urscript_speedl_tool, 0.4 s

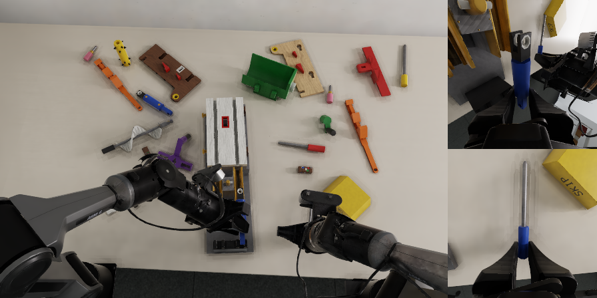R 187 807 112, 2 99 11, 98 0 -18, 13. L 25 728 123, 67 69 -27, 72 -70 -2, 19. Camera 840, -1 93 38, 100 1 0

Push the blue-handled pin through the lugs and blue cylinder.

speedl(in_tool([-0.015, 0.013, -0.035, -0.01, 0.13, -0.64]), a=5) # right
rq_move(255) # right
speedl(in_tool([0.000, 0.000, 0.000, 0.00, 0.00, 0.00]), a=5) # left
rq_move(240) # left
